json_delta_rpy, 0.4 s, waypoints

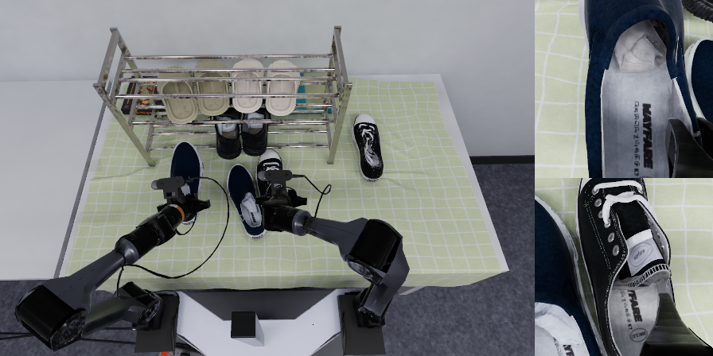R 308 -77 107, 59 -13 -80, -8 -99 11, 32. L 284 190 140, 67 -14 -73, 1 -98 19, 10. Camera -116 -35 1015, 47 1 -88, -1 -100 -1

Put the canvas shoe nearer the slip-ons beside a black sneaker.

{"right": {"position": {"x": 8.3, "y": 0.7, "z": -59.4}, "rotation": {"roll": 1.8, "pitch": 0.9, "yaw": 0.8}}, "left": {"grip": 0.00}}
